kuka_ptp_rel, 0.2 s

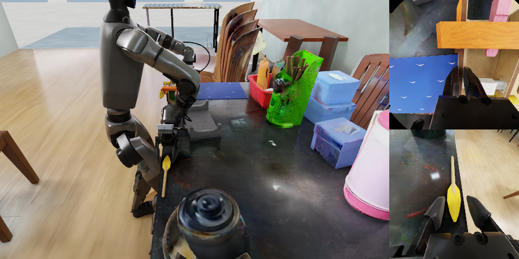R joints -62 -36 126 9 -50 -74 60, 28 -289 11, -34 -79 -51, -92 38 3, 41. L joints -68 55 -77 21 -5 0 -65, 279 146 58, -9 -20 -98, -91 42 0, 8. Camera -124 -886 519, 33 78 -54, 92 -39 0

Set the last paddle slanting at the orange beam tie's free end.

R: PTP_REL {A1 0.05, A2 0.14, A3 0.08, A4 0.00, A5 0.29, A6 0.16, A7 0.23}
R: GRIP(39.7)
L: GRIP(0.0)
